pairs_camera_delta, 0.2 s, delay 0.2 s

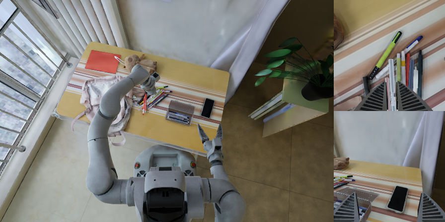R 255 89 1115, -1 -75 66, 100 -1 0, 119. L -97 -131 1350, 12 19 97, 74 64 -22, 18. Camera 1277, 1 -33 -94

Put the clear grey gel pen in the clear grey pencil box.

L: position x=+0 y=+2 z=+7 rotation rx=+0.0 ry=-0.4 rz=-1.0 grip=+1
